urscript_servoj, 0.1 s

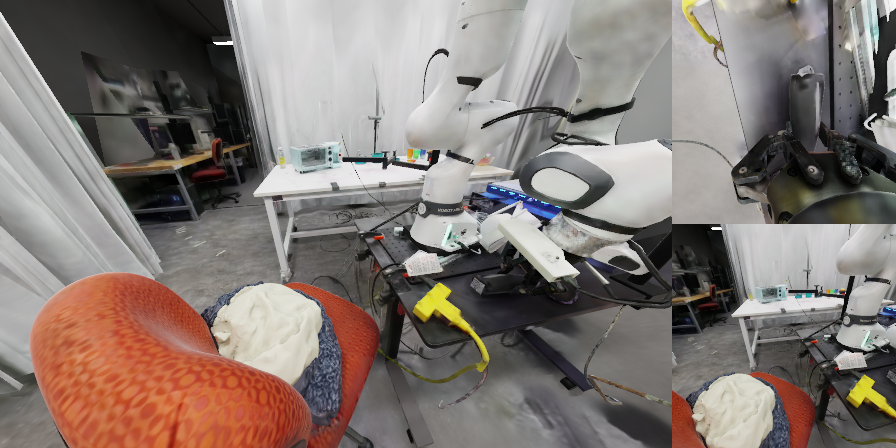R joints -109 -9 -146 -170 -8 160 -60, 81 -208 -11, -5 30 -95, 12 95 29, 45. Camera -407 -482 373, 14 87 -47, 98 -18 -5
servoj([-1.9071, -0.1554, -2.5568, -2.9744, -0.1369, 2.7914, -1.0537])
rq_move(125)

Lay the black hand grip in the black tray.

servoj([-1.9716, -0.0289, -2.4197, -2.9801, 0.0736, 2.6965, -1.1974])
rq_move(240)
